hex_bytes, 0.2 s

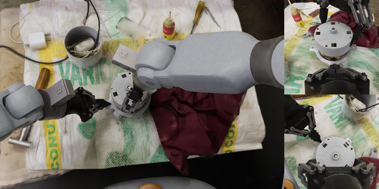R -25 1084 367, -20 98 9, 40 0 91, 102. L -95 1125 347, 61 76 23, 36 0 -93, 0. Camera 1175, 0 95 32, 100 0 0

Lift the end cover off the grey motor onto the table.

8447FF6C5800800800656800800800800800800FFF
